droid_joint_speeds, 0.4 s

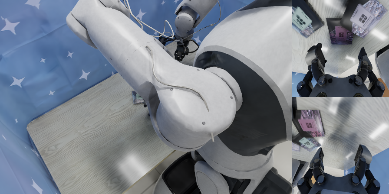R joints 32 -82 -75 -94 55 5 27, 393 -196 77, -1 0 -100, 51 -86 0, 92. L joints -20 -87 52 -109 -30 24 -28, 254 64 61, 1 0 -100, -87 -50 -1, 92. Camera -101 425 833, 45 -37 -81, -63 -78 0

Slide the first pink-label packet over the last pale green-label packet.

[0.00, 0.00, 0.00, 0.00, 0.00, 0.00, 0.00, 0.24, 0.22, -0.08, 0.09, 0.20, 0.06, -0.02, 0.08, 0.24]
